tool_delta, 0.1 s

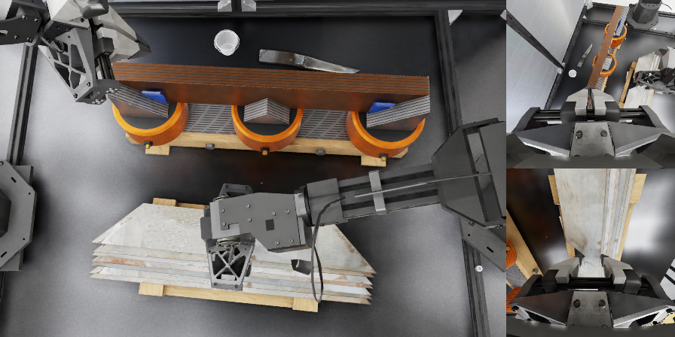R -39 746 74, -1 100 -3, -10 -3 -99, 44. L -153 530 308, 61 75 25, 29 8 -95, 0. Camera 805, -1 97 26, 100 1 0

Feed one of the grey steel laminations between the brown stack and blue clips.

R500501499501500499486
